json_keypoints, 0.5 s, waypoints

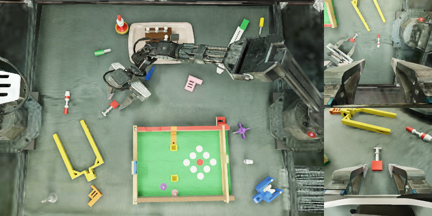R 63 135 11, -60 58 -55, 70 72 0, 44. L 3 294 339, 1 0 -100, 0 100 0, 46. Camera -116 -4 858, 18 -2 -98, 0 -100 2
{"right": {"points": [134.9, 65.2, 76.3, 40.7, 112.3, 10.5, 85.3, 158.2, 10.6]}, "left": {"points": [2.0, 294.0, 458.6, 2.9, 326.8, 338.5, 2.9, 260.7, 338.7]}}

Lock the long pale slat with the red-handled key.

{"right": {"points": [135.2, 65.8, 76.6, 56.4, 128.4, 10.6, 70.3, 142.8, 10.6]}, "left": {"points": [2.1, 294.0, 458.6, 3.0, 326.5, 338.5, 3.0, 261.0, 338.7]}}
